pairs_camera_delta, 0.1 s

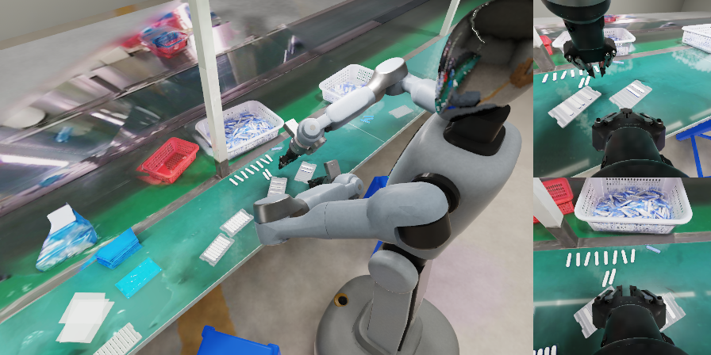R 62 -44 1401, -30 38 88, 76 -46 46, 17. L 173 17 1387, -31 -5 95, 91 -29 29, 0. Camera 1016, 0 -70 -72

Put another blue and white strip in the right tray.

R: position x=-23 y=+5 z=+1 rotation rx=+0.0 ry=+3.4 rz=+3.6 grip=+1 | L: position x=+0 y=+0 z=+0
